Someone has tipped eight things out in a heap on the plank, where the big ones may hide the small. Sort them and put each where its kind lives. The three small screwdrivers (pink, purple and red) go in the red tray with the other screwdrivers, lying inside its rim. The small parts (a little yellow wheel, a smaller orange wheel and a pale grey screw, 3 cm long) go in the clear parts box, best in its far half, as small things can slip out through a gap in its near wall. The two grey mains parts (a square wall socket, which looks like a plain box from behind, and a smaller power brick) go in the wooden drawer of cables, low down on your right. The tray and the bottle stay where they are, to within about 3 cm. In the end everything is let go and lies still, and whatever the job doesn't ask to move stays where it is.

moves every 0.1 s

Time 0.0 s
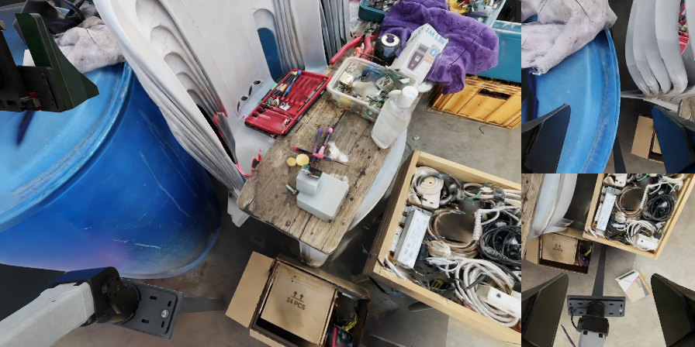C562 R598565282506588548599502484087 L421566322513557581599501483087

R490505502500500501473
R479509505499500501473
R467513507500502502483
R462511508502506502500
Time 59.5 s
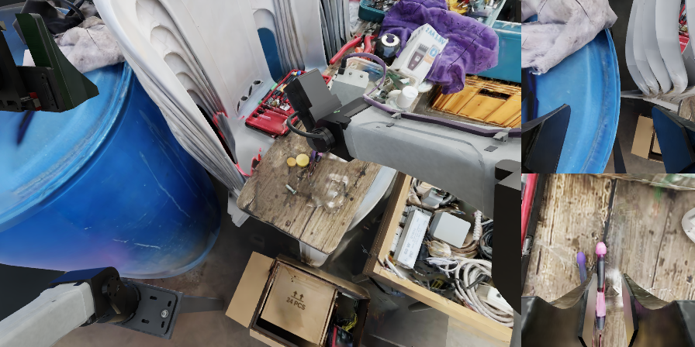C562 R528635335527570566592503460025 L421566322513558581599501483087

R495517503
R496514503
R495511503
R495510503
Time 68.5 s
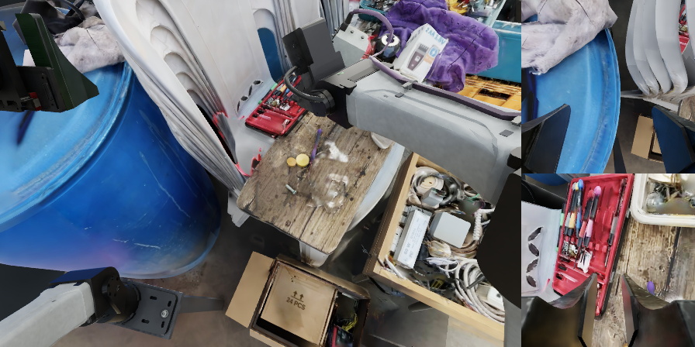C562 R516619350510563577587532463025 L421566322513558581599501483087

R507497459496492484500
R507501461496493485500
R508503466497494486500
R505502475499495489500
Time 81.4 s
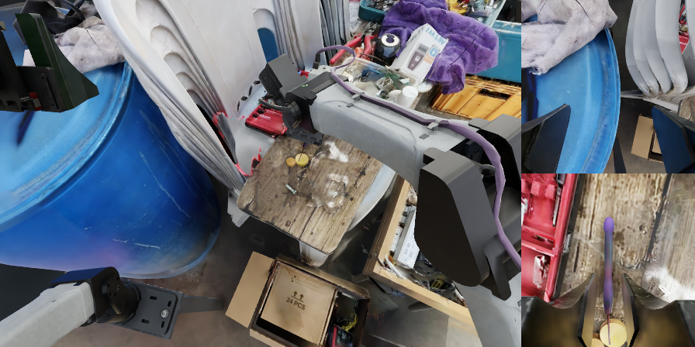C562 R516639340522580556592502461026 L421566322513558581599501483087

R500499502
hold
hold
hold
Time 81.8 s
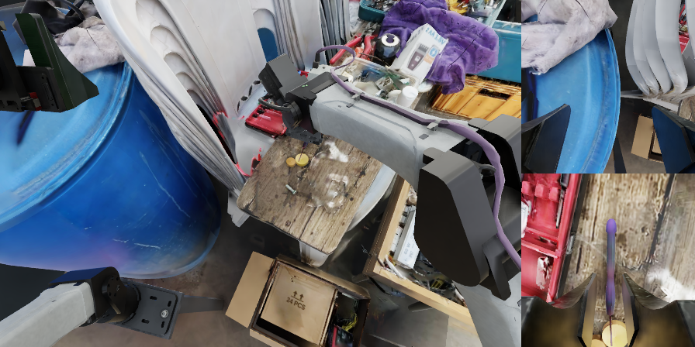C562 R515639341521580557592503461026 L421566322513558581599501483087

hold
R501501500
R501502500
R501502500
R501502499
R502502499
R502503499
R502503499
R502503498
R502503498
R502502498
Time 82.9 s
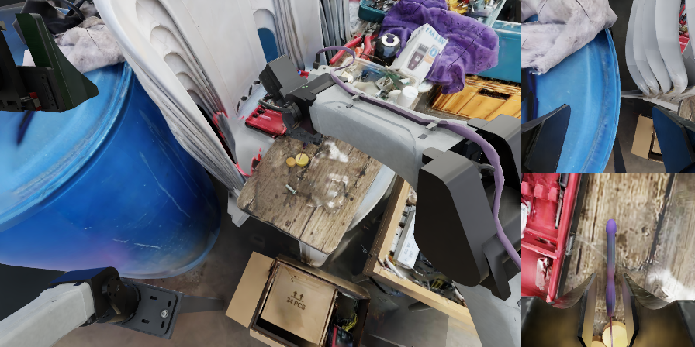C562 R515639340522580557592503461026 L421566322513558581599501483087

hold
hold
R500500500499500500474
R500500500499500500474
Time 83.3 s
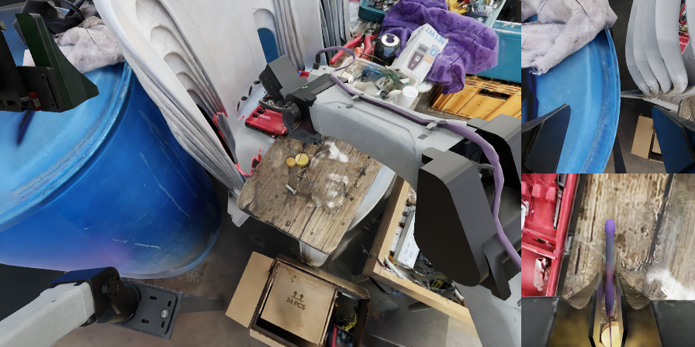C562 R516639340522580557592503460012 L421566322513558581599501483087

R500500500499500500486
R500500500499499500491
R500500500499500500491
R500500500499500500491
hold
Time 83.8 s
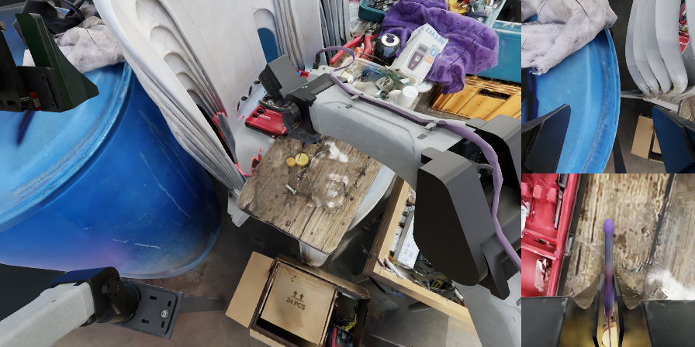C562 R515640341522579557592503460009 L421566322513558581599501483087

hold
hold
hold
R499489501502500501491
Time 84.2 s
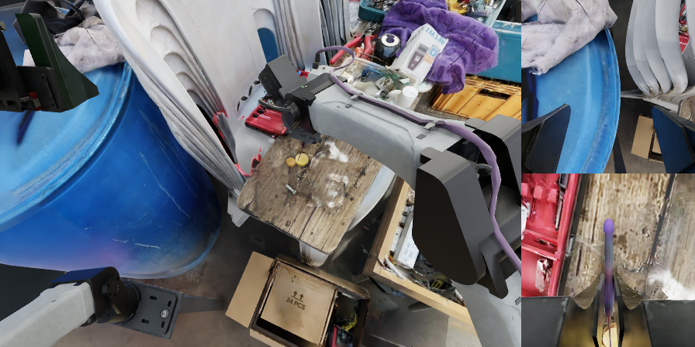C562 R515640341522579557592503460010 L421566322513558581599501483087

R499478502504500503491
R496464510508502507491
R494450519512503511491
R490441530517505516491
R487434540521507521491
R489438550524508524491
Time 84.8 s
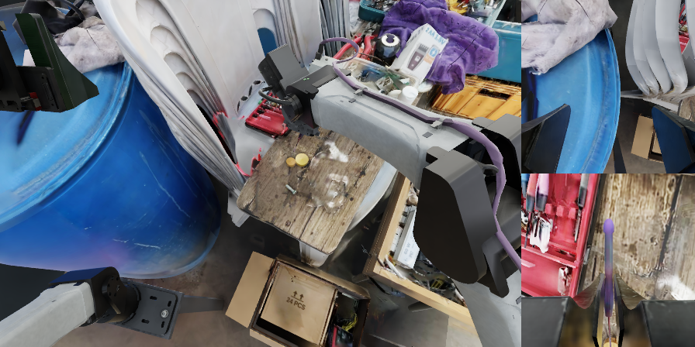C562 R514635346519577561589513457010 L421566322513558581599501483087

R491442556526508525491
R492450545522506521491
R492462546520504519491
R493472547519503517491
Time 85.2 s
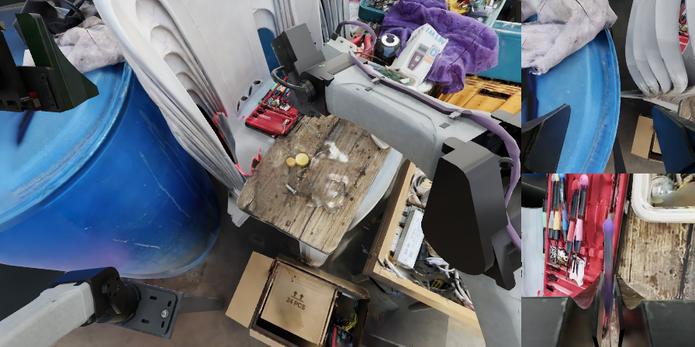C562 R514628358513569571582532453010 L421566322513558581599501483087

R493479548518503516491
R497494542513503512491
R498503534509502509491
R496502528508501507491
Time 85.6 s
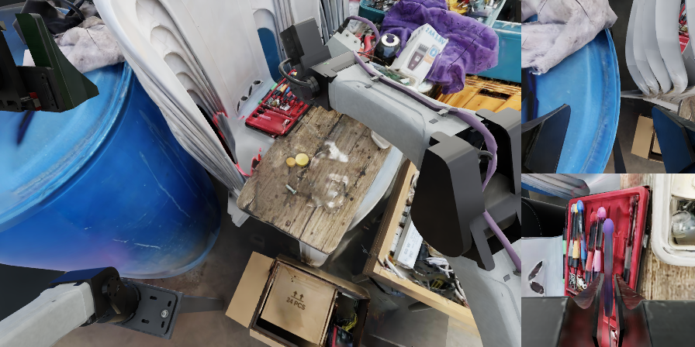C562 R515630368512564575578541453010 L421566322513558581599501483087

R496497524508500507491
R495490520508500507491
R496489518507499506491
R496490516507499506491
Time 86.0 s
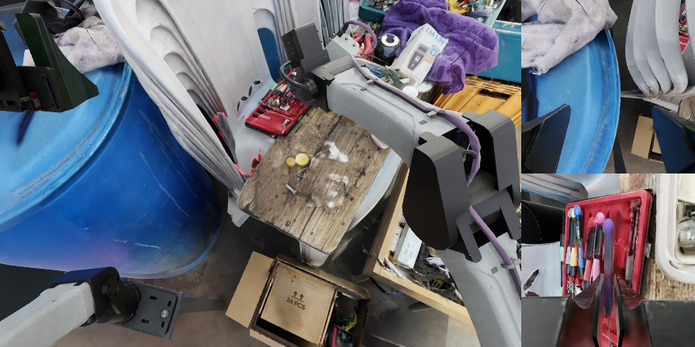C562 R515633370512564576577543452010 L421566322513558581599501483087

R496493515506499505491
R496496513505499504491
R496497513505499504491
R497497512505499504491
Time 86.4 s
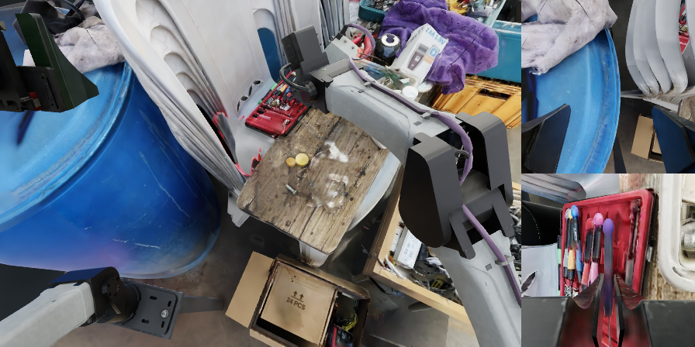C562 R515636371512564576577542452010 L421566322513558581599501483087

R497493512505499504491
R497490512506499505491
R497490512506499504491
R498490511506499504491
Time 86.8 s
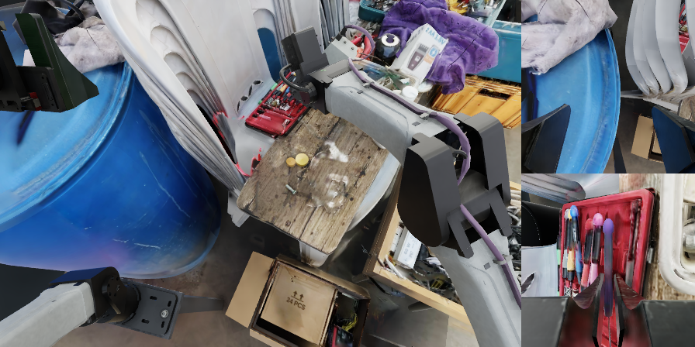C562 R514636371512564576577543452010 L421566322513558581599501483087

R497490510505499504491
R497490510505499504491
R498491509504499504491
R498492507504499503491
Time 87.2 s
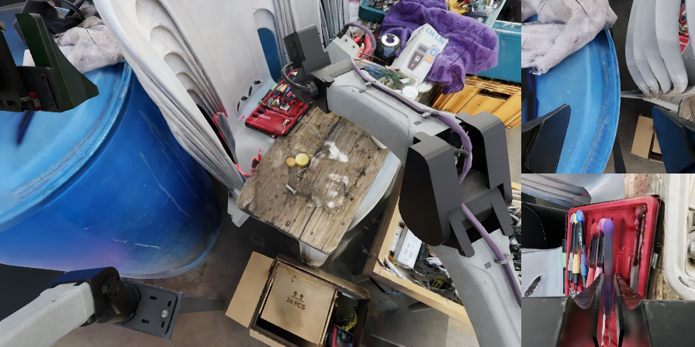C562 R514635373510562578576546453010 L421566322513558581599501483087

R498494505503500502491
R497496502
R498499499
R498500499
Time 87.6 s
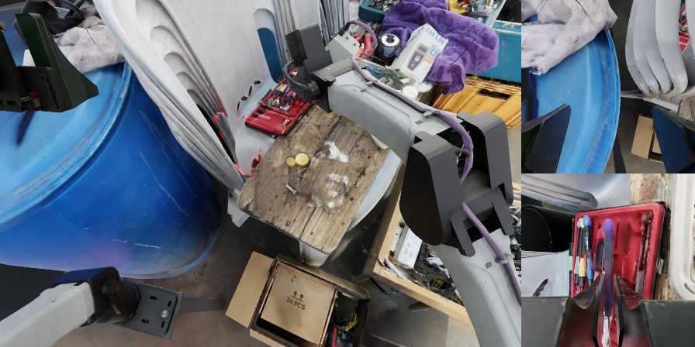C562 R514634374509561579575548454010 L421566322513558581599501483087

R499500498
R499500498
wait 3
R501500499499500500514
R501500499499500500512
R501500499499500499510
hold
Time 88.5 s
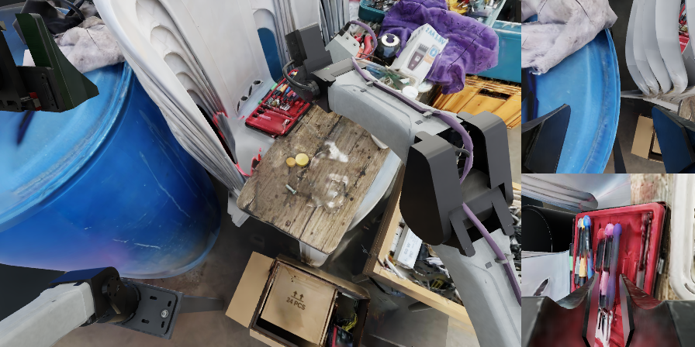C562 R514633374509561579575548454021 L421566322513558581599501483087

hold
hold
hold
hold
R499488498501498499500
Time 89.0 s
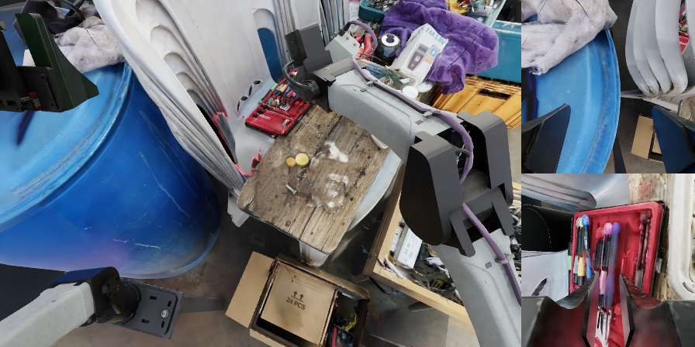C562 R514634374509561579575548454021 L421566322513558581599501483087

R498476496502495499500
R497467490502488496500
R495458483502481493500
R493450480504476492500
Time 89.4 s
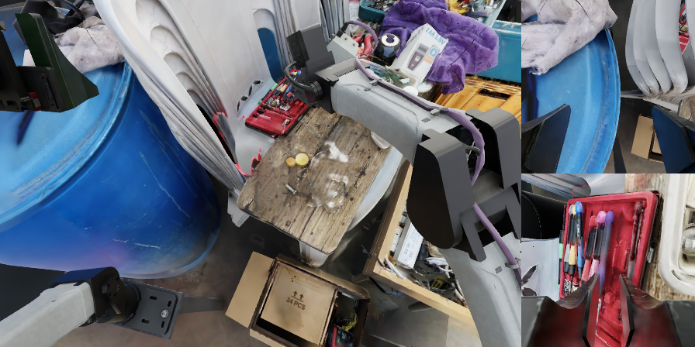C562 R515633369505565576581541459021 L421566322513558581599501483087

R491445482506473493500
R490449483507472493500
R490457482507471492500
R491465481506470491500
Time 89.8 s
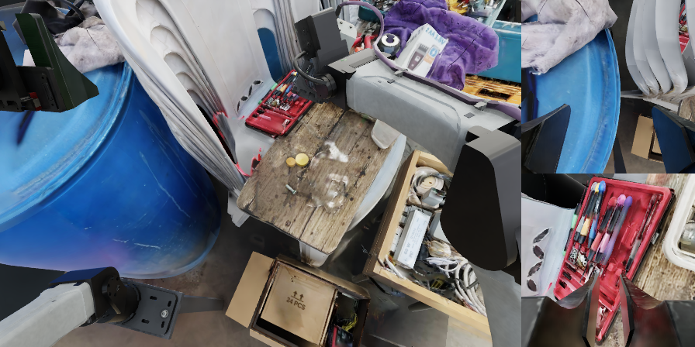C562 R513624362491565575592535481021 L421566322513558581599501483087

R492467481506470491500
R493467482506470492500
R494466482507471492500
R495467482507471492500
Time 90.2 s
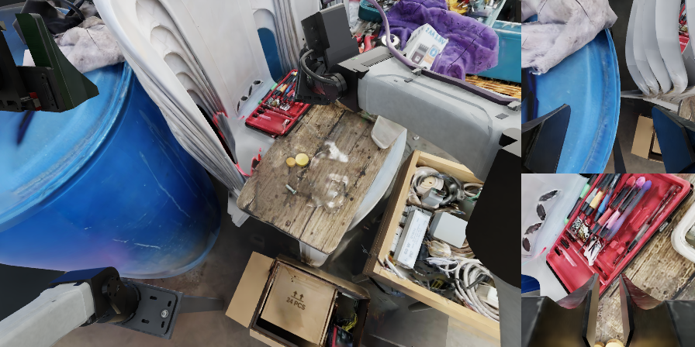C562 R512621356478567571596526505021 L421566322513558581599501483087

R496469480506470492500
R496472478506470491500
R498476475504470491500
R499481472503470490500
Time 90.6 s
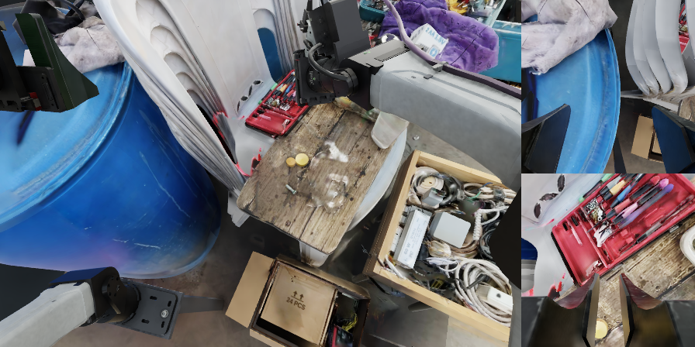C562 R510617350466568565593518531021 L421566322513558581599501483087

R499484471503470490500
R499488469502471490500
R499489468502470490500
R498491468502470490500
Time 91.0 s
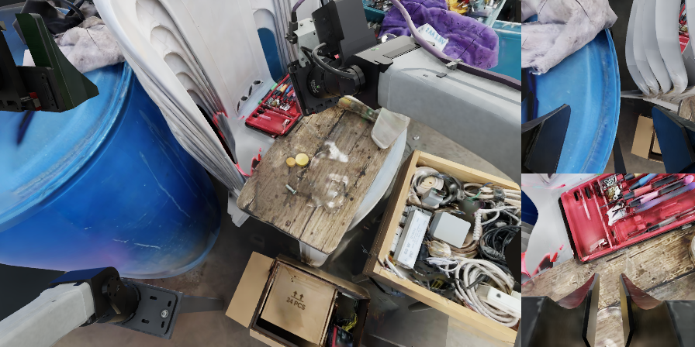C562 R510617344458572555584509554021 L421566322513558581599501483087

R497493467502470491500
R496495466502470491500
R495497465502469491500
R494500465502469491500
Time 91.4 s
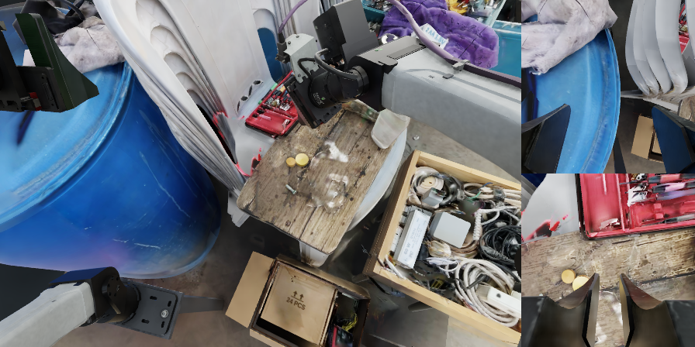C562 R511619337453577543569501573021 L421566322513558581599501483087

R493502463501469491500
R492505465501471492500
R493506468501475494500
R495506473500479496500
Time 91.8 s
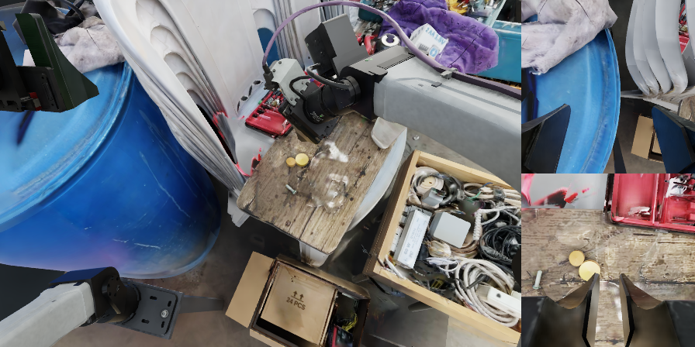C562 R510624330452582531550497586021 L421566322513558581599501484087

R496502478500483498500
R495500483500487499500
R495502485499490500500
R496504485498492500500
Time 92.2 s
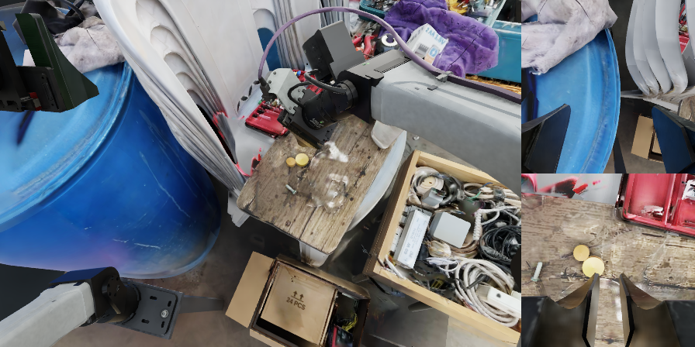C562 R510625328452583528542495590021 L421566322513558581599501484087

R496507485497493500500
R497510485497494500500
R497512484496494500500
R497511485496494500500
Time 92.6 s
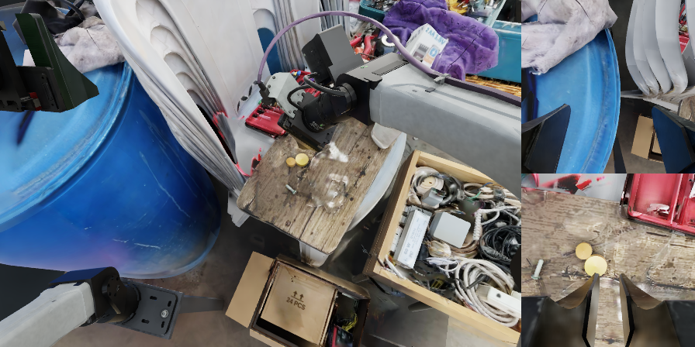C562 R510627327452584526541495591021 L421566322513558581599501484087

R496507488497495500500
R496507488497495501500
R496507488497495501500
R496507488497495501500
R496507488497495501500
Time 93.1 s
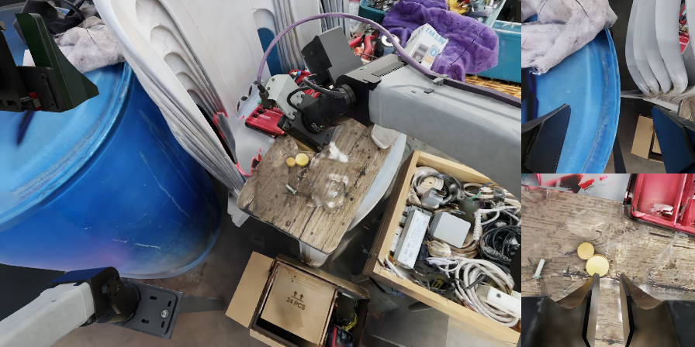C562 R509628326451584525539495592021 L421566322513558581599501484087

R497505490497496501500
R498502494498497500500
R499500497
hold
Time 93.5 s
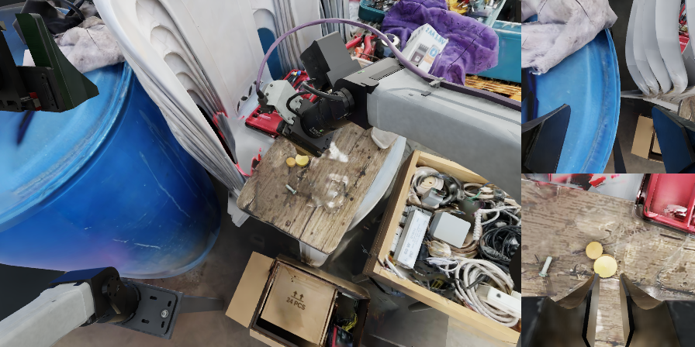C562 R509629324450584522536497593021 L421566322513558581599501484087

hold
hold
hold
hold
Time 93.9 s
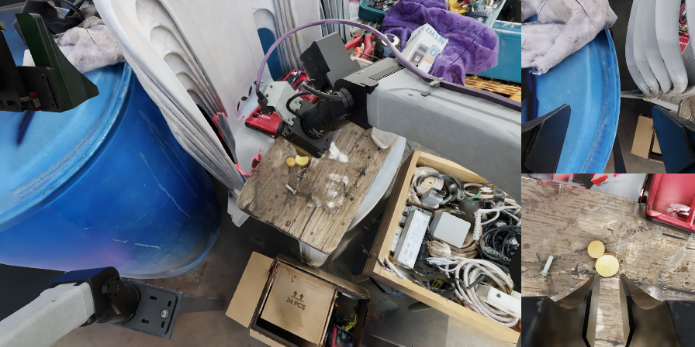C562 R509629324451584521536498593021 L421566322513558581599501484087

hold
R499507501499500500523
R498514500497500499523
R498515499497500499515
